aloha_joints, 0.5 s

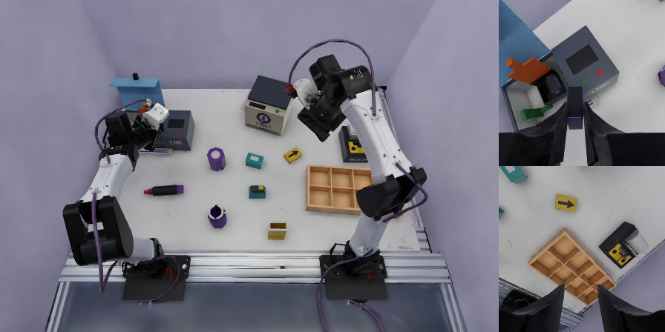R joints 21 105 122 -90 5 -27, 332 -204 260, 29 3 -96, 70 -69 19, 47. L joints 12 80 52 -5 27 37, 403 323 155, 81 -30 -51, -48 -83 -29, 20. Camera -150 10 957, 47 1 -88, 0 -100 -1
[0.212, 1.397, 0.909, -0.094, 0.466, 0.640, 0.23, 0.370, 1.828, 2.130, -1.576, 0.090, -0.465, 0.55]

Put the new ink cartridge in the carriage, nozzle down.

[0.333, 1.625, 0.834, 0.588, 0.443, 0.210, 0.00, 0.370, 1.828, 2.130, -1.576, 0.090, -0.465, 0.55]
